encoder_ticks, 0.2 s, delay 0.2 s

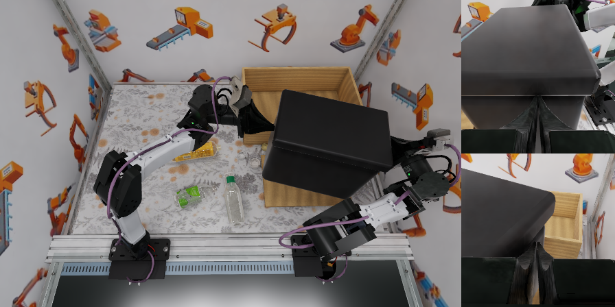R joints -67 62 36 61 -81 38, 242 -450 328, 97 24 9, 24 -97 -5, 0. L joints -40 101 81 32 61 -9, 269 -117 349, -21 -97 11, -98 21 0, 0. Camera -160 12 962, 49 -2 -87, -2 -100 1
1283,2748,2452,2738,1132,2475,0,1592,3197,2973,2413,2738,1942,0

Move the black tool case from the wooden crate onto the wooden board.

1283,2707,2343,2884,1076,2382,0,1545,3200,2890,2588,2633,2009,0
